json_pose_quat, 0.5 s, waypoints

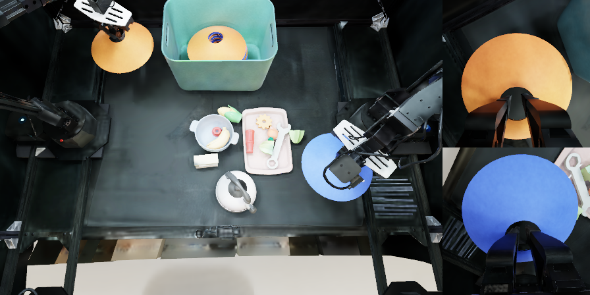R -150 -302 155, -9 9 -99, 77 64 -1, 7. L 232 310 172, 12 -5 -99, -42 -91 0, 12. Camera -318 18 814, 31 -1 -95, -1 -100 1
{"right": {"position": [-0.150, -0.302, 0.155], "rotation": [0.059, -0.422, -0.904, -0.025], "gripper": 0.007}, "left": {"position": [0.232, 0.310, 0.172], "rotation": [0.011, 0.975, -0.213, 0.062], "gripper": 0.012}}

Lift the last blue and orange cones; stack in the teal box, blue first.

{"right": {"position": [-0.096, -0.261, 0.247], "rotation": [0.055, -0.574, -0.816, -0.037], "gripper": 0.045}, "left": {"position": [0.232, 0.292, 0.276], "rotation": [0.016, 0.950, -0.307, 0.053], "gripper": 0.045}}
